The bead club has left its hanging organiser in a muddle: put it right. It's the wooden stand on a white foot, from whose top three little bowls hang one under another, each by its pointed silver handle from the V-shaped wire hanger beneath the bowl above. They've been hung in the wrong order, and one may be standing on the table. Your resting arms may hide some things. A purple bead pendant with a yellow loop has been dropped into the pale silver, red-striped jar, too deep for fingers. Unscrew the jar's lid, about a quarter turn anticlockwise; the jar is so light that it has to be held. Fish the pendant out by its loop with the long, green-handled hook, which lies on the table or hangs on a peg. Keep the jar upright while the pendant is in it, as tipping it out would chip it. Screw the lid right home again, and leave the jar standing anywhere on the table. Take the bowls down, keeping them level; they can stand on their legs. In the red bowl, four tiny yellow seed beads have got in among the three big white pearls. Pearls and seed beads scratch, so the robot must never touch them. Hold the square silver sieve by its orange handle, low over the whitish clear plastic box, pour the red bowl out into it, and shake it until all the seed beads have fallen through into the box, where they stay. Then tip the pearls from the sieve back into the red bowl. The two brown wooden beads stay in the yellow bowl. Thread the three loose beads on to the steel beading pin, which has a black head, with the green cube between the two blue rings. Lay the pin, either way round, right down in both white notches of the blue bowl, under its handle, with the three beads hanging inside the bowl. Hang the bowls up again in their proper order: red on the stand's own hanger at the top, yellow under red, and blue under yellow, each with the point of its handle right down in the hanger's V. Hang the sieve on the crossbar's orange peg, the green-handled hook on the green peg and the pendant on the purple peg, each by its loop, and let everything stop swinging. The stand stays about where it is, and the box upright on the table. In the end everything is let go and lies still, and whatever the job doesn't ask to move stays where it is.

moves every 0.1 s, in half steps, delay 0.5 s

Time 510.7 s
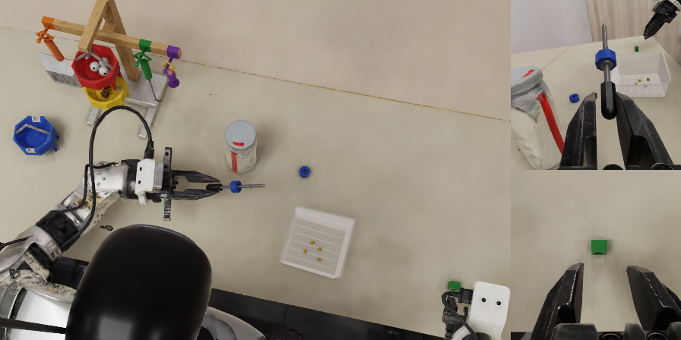C570 R580739281515573566598499480033e539702222 L486725323600499495496519402011e416717289

R497520515500502500500
R495538530500504500500
R498548535
R502548533
R504538526
R501532520
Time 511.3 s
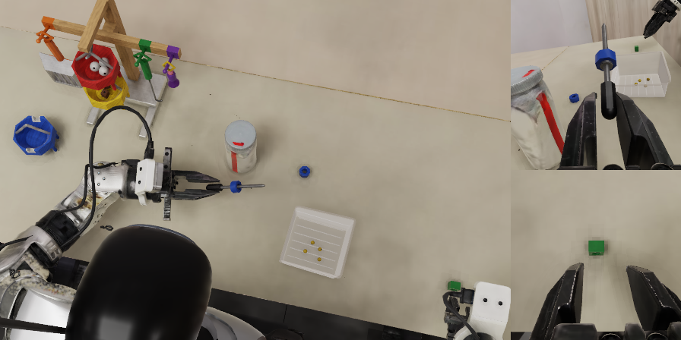C570 R580739281515573566598498480033e540703223 L486725323600499495496519402011e416717289

R498520511
R497510507
R497504505
R497502505
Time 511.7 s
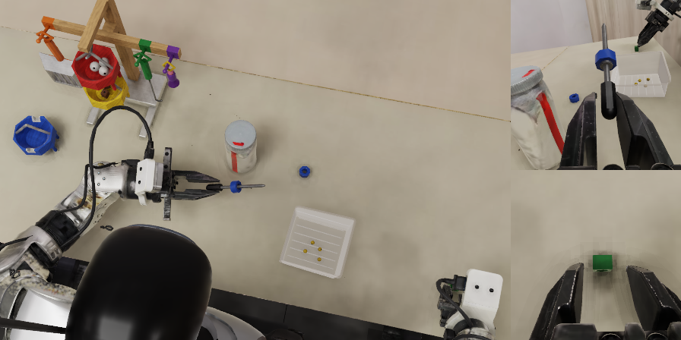C570 R580746288516573566598498478033e540706227 L486725323600499495496519402011e416717289

R497502505
R497502503
R497502503
hold
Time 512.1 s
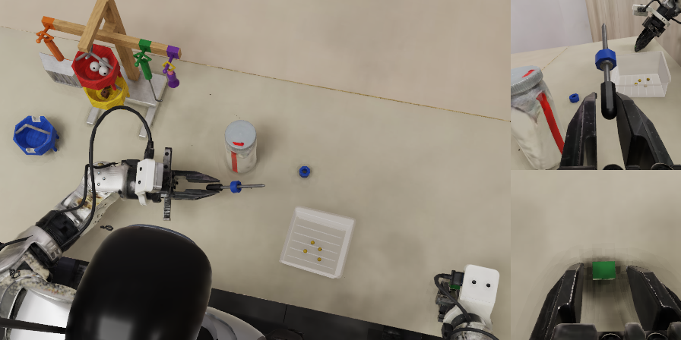C570 R580748288516574565598498478033e540707229 L486725323600499495496519402011e416717289

hold
hold
hold
R500502500500500502467
R500502500500500502467
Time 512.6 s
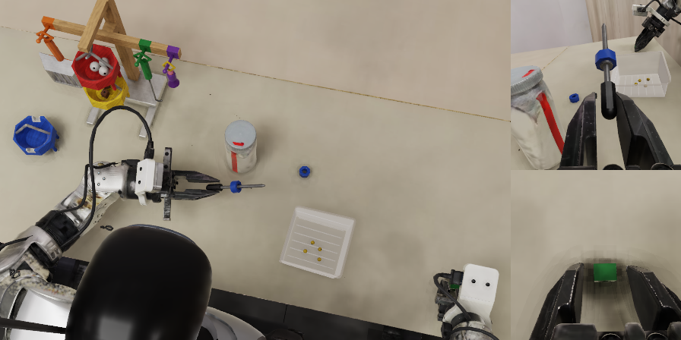C570 R580748289516573566598498478033e540707229 L486725323600499495496519402011e416717289

R501502498500500500480
R501502496500500500485
R501502498500500500485
R501500498500500500485
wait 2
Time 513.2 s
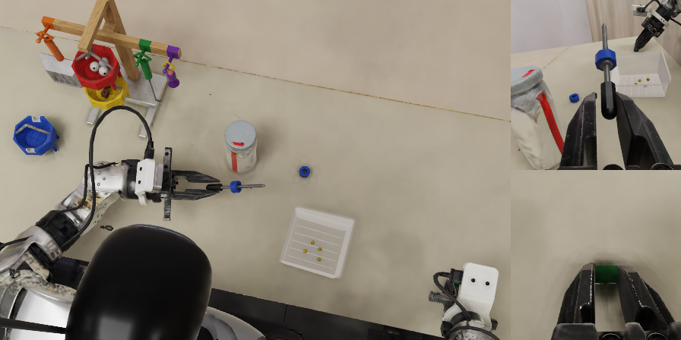C570 R580748289516573566598498478015e540707229 L486725323600499495496519402011e416717289

hold
hold
R481474507497490497490
R462446515494478491490
